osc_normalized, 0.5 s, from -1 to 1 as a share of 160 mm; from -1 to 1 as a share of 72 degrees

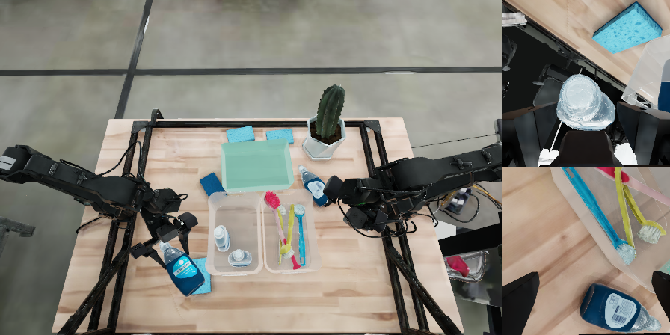R -44 -234 170, -7 34 -94, 54 80 25, 79. L -167 229 150, -76 -36 -55, 58 -74 -33, 63. Camera -255 13 928, 42 1 -91, 0 -100 -1

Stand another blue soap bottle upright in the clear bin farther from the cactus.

[0.000, 0.000, 0.000, 0.000, 0.000, 0.000, -0.99, 0.444, -0.388, 0.421, 0.320, 0.212, 0.461, -0.13]
